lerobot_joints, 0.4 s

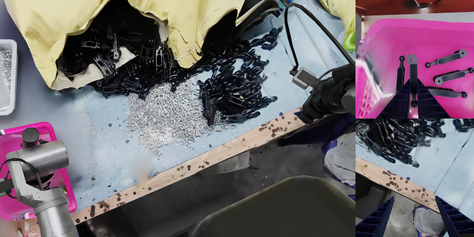R joints 10 -72 13 -109 -63 53 -98, 249 -405 132, 23 12 -96, 46 -89 0, 80. L joints -28 18 1 -68 -8 87 -1, 369 405 78, 1 46 -89, 100 -4 -1, 14. Camera 185 28 1095, 18 -8 -98, -42 -91 0
{"right_j1.pos": 9.8, "right_j2.pos": -71.7, "right_j3.pos": 13.4, "right_j4.pos": -109.1, "right_j5.pos": -62.8, "right_j6.pos": 53.5, "right_j7.pos": -97.7, "right_grip.pos": 77, "left_j1.pos": -27.6, "left_j2.pos": 17.8, "left_j3.pos": 1.2, "left_j4.pos": -68.1, "left_j5.pos": -7.6, "left_j6.pos": 87.3, "left_j7.pos": -1.1, "left_grip.pos": 13}

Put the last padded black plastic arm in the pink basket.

{"right_j1.pos": 9.8, "right_j2.pos": -71.7, "right_j3.pos": 13.4, "right_j4.pos": -109.1, "right_j5.pos": -62.8, "right_j6.pos": 53.5, "right_j7.pos": -97.7, "right_grip.pos": 77, "left_j1.pos": -27.9, "left_j2.pos": 17.8, "left_j3.pos": 0.7, "left_j4.pos": -68.3, "left_j5.pos": -7.4, "left_j6.pos": 86.9, "left_j7.pos": -1.6, "left_grip.pos": 0}
